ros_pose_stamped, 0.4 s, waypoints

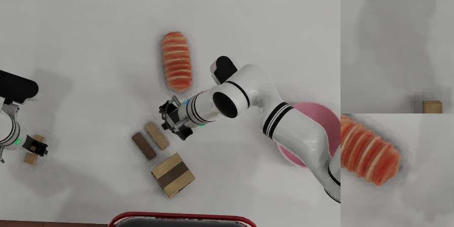R 340 31 42, 3 36 -93, -74 -62 -26, 0. L 275 325 40, -1 0 -100, -30 -96 1, 21. Camera 104 15 1061, 25 1 -97, 4 -100 0
right_pose: {position: {x: 0.3401, y: 0.0309, z: 0.0421}, orientation: {x: -0.897, y: 0.402, z: 0.060, w: 0.172}}
right_gripper: {position: 0.0000}
left_pose: {position: {x: 0.2751, y: 0.3253, z: 0.0404}, orientation: {x: 0.989, y: -0.150, z: -0.003, w: 0.002}}
left_gripper: {position: 0.0211}

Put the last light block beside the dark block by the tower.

right_pose: {position: {x: 0.3400, y: 0.0308, z: 0.0420}, orientation: {x: -0.897, y: 0.401, z: 0.060, w: 0.172}}
left_pose: {position: {x: 0.2744, y: 0.2425, z: 0.0431}, orientation: {x: 0.999, y: 0.033, z: -0.004, w: 0.000}}
left_gripper: {position: 0.0000}
